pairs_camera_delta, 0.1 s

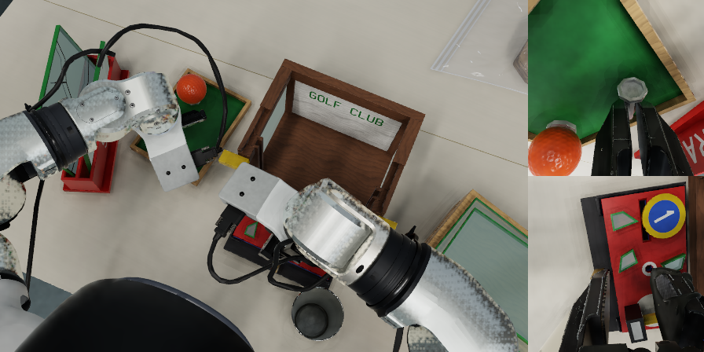R 21 73 626, -21 23 95, 54 -78 31, 30. L -145 -61 730, -12 13 98, -92 36 -16, 7. Camera 681, 0 -36 -93

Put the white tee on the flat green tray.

R: position x=+0 y=-3 z=-1 rotation rx=+0.5 ry=+0.1 rz=+0.1 grip=+1 | L: position x=+0 y=-3 z=+2 rotation rx=+0.7 ry=+0.4 rz=-0.9 grip=-7
